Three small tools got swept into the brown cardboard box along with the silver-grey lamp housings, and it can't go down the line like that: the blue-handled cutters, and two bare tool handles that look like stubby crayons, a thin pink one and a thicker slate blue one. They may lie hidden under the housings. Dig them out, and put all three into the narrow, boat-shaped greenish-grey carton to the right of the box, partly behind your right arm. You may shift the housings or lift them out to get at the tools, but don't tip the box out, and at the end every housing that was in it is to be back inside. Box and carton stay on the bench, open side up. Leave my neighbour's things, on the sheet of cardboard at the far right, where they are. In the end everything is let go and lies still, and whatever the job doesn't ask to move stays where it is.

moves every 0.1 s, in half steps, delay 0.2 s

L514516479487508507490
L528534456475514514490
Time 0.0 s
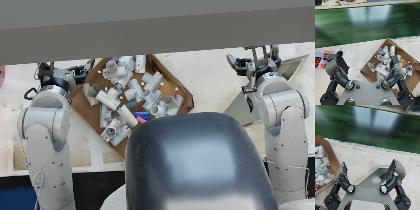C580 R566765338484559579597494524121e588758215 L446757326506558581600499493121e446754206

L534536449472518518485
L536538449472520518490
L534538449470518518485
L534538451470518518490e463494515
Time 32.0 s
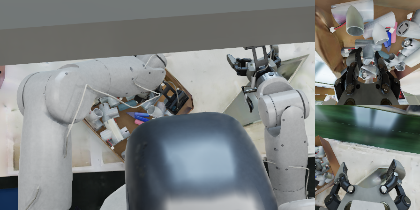C580 R566765338484559579597494524121e588758215 L495799311499600494439495421033e457678284

L499478508
hold
Le506492499
Le506492499
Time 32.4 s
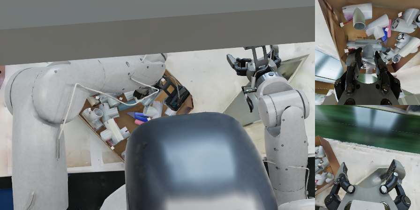C580 R566765338484559579597494524121e588758215 L495791312500600495439496421033e455671283

hold
hold
hold
L515484515505498486490
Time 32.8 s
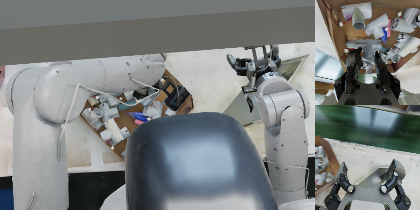C580 R566765338484559579597494524121e588758215 L495791312500600495439496421033e454670283

L530470531508498473490
L527468536508498471490
L525476534508496471490
L516516519503498482490
L505552506
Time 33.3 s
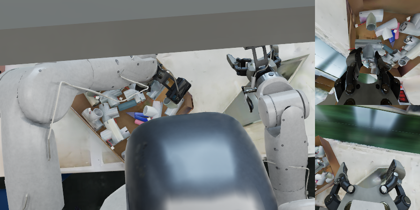C580 R566765338484559579597494524121e588758215 L501786318520598502441514420033e450670283

L502574496
L500572496
L498546496
L498524496
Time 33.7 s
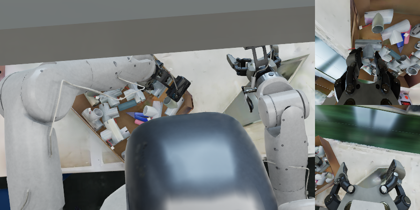C580 R566765338484559579597494524121e588758215 L502797319523597502442515420033e450677283

L500516500
L500512500500500500514
L500506498500500500510
L500502500500500500507
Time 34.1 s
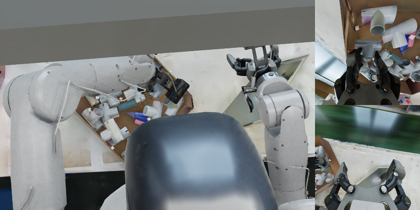C580 R566765338484559579597494524121e588758215 L501801319522597502442515420035e451681284

hold
hold
hold
L494480498
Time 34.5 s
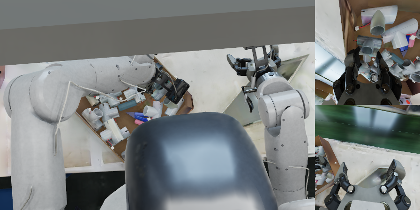C580 R566765338484559579597494524121e588758215 L501801319523597502442515420042e450680284

L490456497
L480448502508512505525
L476454502513524507525
L484476499510516505515
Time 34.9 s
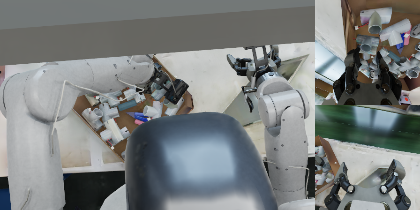C580 R566765338484559579597494524121e588758215 L500796318522598502440515421047e449677283

L492490501
L496498502
L498498504
L498498504
